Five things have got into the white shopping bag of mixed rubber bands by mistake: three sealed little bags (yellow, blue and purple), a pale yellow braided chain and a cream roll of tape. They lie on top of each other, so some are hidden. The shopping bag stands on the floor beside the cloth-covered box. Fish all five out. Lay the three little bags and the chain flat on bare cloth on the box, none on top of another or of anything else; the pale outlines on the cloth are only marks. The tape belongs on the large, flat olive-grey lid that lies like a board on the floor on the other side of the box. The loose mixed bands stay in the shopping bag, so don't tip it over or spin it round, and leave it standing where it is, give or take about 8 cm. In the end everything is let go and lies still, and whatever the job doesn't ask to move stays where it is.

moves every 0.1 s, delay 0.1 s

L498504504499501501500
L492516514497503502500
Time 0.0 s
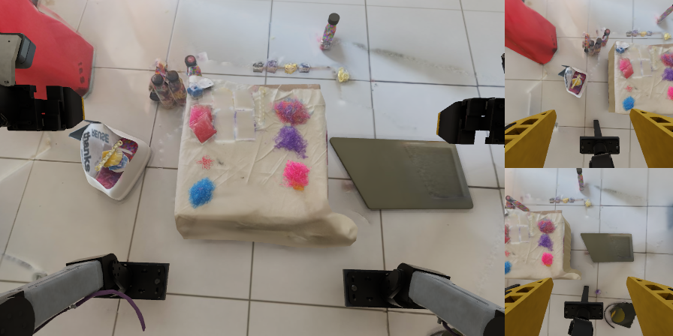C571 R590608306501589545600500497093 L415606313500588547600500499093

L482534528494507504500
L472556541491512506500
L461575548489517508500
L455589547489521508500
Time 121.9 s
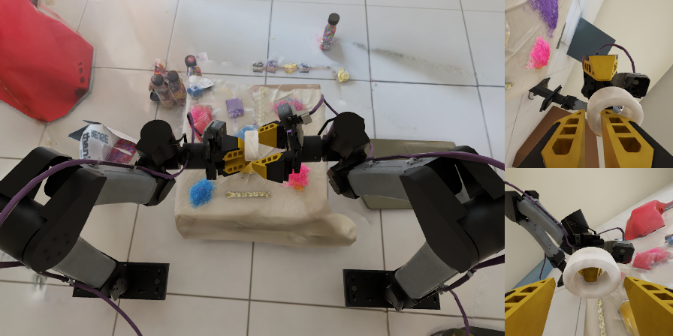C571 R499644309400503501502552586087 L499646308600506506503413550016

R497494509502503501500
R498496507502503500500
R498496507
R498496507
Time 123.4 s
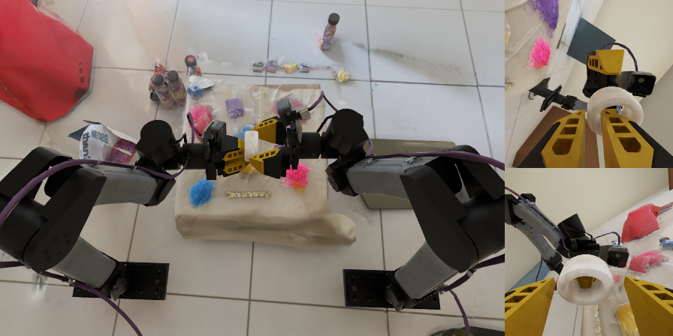C571 R499643311400503504505551586087 L499646308600506506503413550016

R500497501
R500497501
R499497499501500501460
R499497498501500501460
R499497498501500501460
R500498500501501500460 L501498498
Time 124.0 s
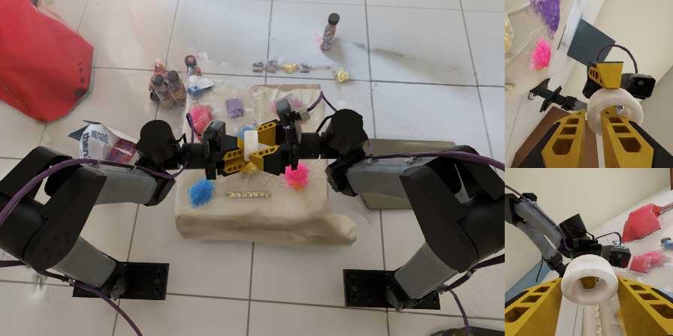C571 R498643311400503503504551586063 L498646308600507506502414550016

R500498500501501500460 L501498499
R500498500501501500460 L501498499
R500498500 L501498499
R500498500 L501498499
R500498500 L501498499
R500498500 L501498499
R500498500 L501498499
R500498500 L501498499
L501498499
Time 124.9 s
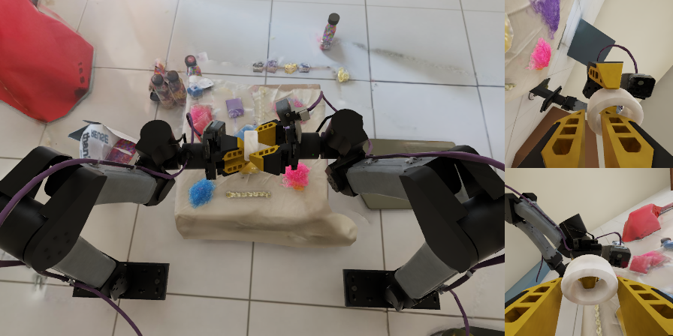C571 R498643311400503503504551586063 L498646308600507506502414550016

L501498499
L501499499
hold
hold
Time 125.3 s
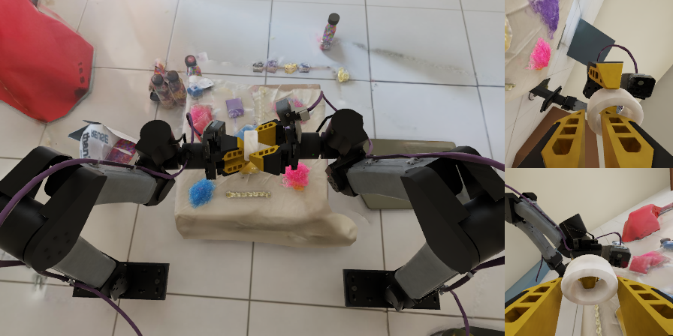C571 R498643311400503503504550586063 L498646308600506506502413550016

L501499499499500500514
L501499499499500500513
L501499499500500500511
R502499498
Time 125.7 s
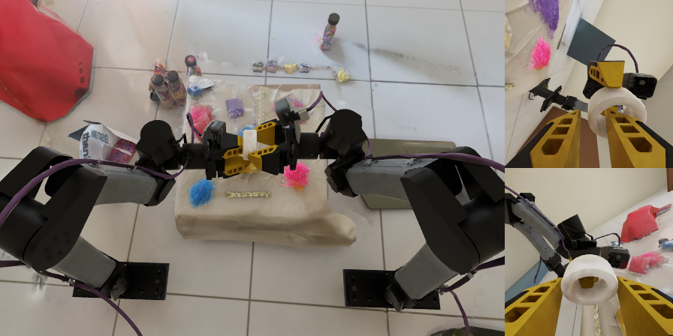C571 R498643311400503505506550586063 L498646308600506506502413550028

R502499498
R502499498
R502499498
R502499498
R513499498 L491499499
R524499498 L481498499
R535500498500498498490 L470498499
R543500501501497496490 L462496500
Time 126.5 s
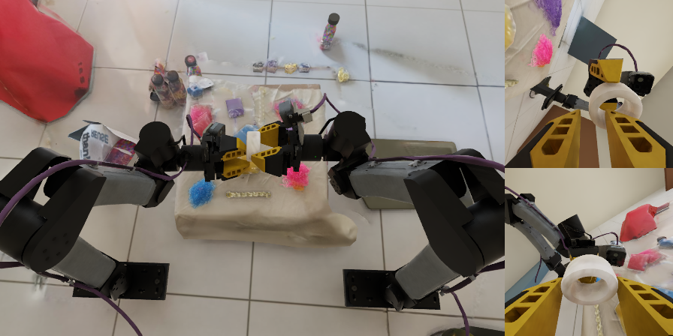C571 R503643312400504508509551586063 L495646306600506505503414550028

R544503500501495491490 L459497502
R543510497499493487490 L459500501
R541515495497492484490 L459502500
R541515496496492484490 L459504498497502501500
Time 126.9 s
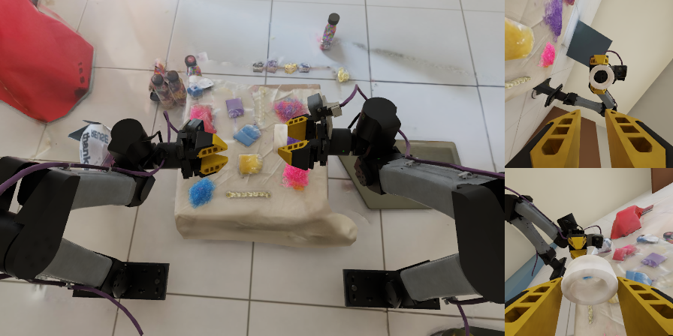C571 R517643316402515512517546587063 L483644309600505507501412548028

R543516494495492484490 L464505497497502501500
R547515491493492484490 L469505496496502500500
R550512490493492484490 L480505495496503500500
R552513491492493483490 L488504496496502500500
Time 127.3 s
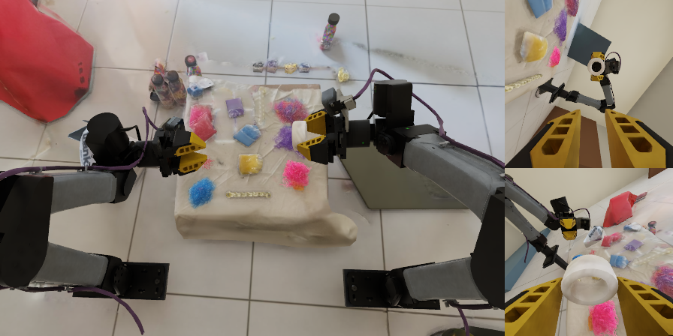C571 R529645319406532511523539589063 L473645309600505507501412548028

R552518490490494483490 L494501498497502500500
R550520487488495483490 L496499501
R545517486488495485490 L495498503
R541514489489496487490 L495497504
